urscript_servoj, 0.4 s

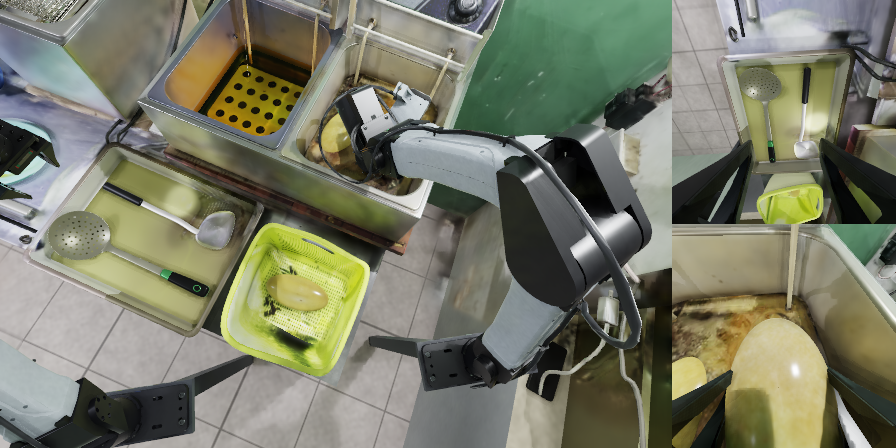R joints 24 116 69 -17 45 51, 444 -236 231, 57 -52 -63, -64 -77 5, 84. L joints 18 128 108 -69 -2 -39, 413 441 245, 0 3 -100, 84 -55 -1, 68. Camera 88 -12 801, 30 -11 -95, -14 -99 7
servoj([0.4138, 2.0226, 1.2051, -0.2888, 0.7796, 0.8844]) # right
rq_move(36) # right
servoj([0.3160, 2.2380, 1.8912, -1.2126, -0.0269, -0.6741]) # left
rq_move(79) # left

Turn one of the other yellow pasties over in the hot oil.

servoj([0.4125, 1.9890, 1.2179, -0.3091, 0.7749, 0.8928]) # right
rq_move(49) # right
rq_move(77) # left
